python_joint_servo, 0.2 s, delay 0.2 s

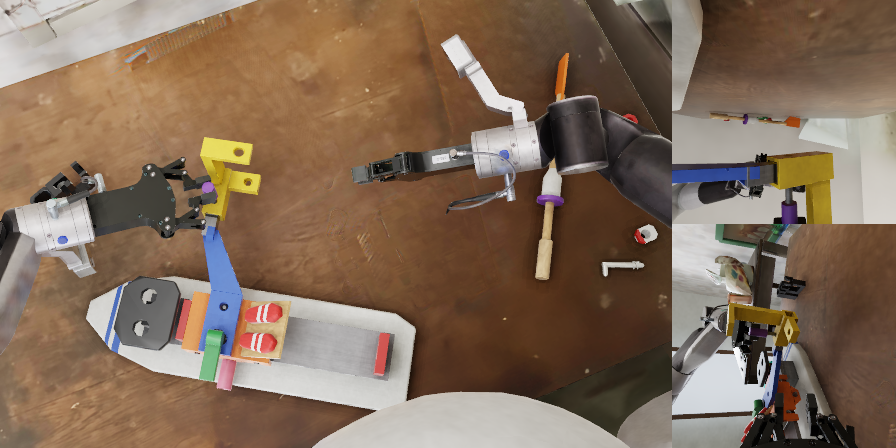R joints 12 63 -32 -92 115 44 21, 415 -165 146, 35 89 -28, 9 -33 -94, 21. L joints -75 29 109 -50 99 24 67, 479 28 160, -10 -96 -27, 99 -10 -2, 14. Camera 154 5 979, 25 -12 -96, -44 -90 0
right.servo_j([0.204, 1.104, -0.559, -1.608, 2.013, 0.764, 0.374])
right.gripper.move(0.021)
left.servo_j([-1.312, 0.505, 1.896, -0.867, 1.722, 0.416, 1.165])
left.gripper.move(0.014)

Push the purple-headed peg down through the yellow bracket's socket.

left.servo_j([-1.284, 0.482, 1.895, -0.823, 1.719, 0.436, 1.179])
left.gripper.move(0.000)
